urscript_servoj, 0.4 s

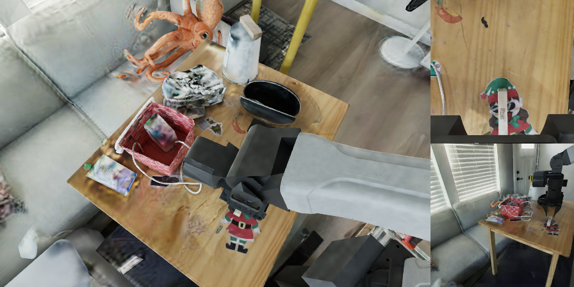R joints 24 102 75 -64 20 93, 298 114 62, 12 -31 -94, -93 -36 0, 32. Camera 255 230 545, 34 -30 -89, -65 -76 1
servoj([0.4154, 1.7770, 1.3159, -1.1253, 0.3420, 1.6244])
rq_move(144)

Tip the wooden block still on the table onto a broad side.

servoj([0.3652, 1.7916, 1.2586, -1.0368, 0.3441, 1.5648])
rq_move(140)
